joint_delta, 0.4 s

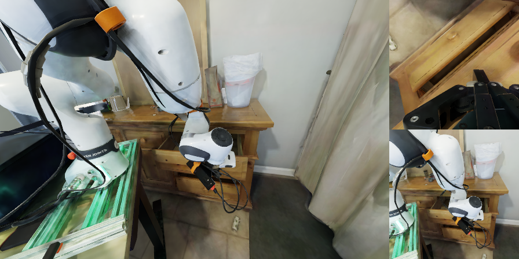R joints -57 53 31 -134 -5 169 -50, 421 -47 -206, 3 47 -88, -37 83 43, 0. Camera 247 -493 299, 24 86 -46, 94 -32 -10

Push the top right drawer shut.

R538555531548511530519500
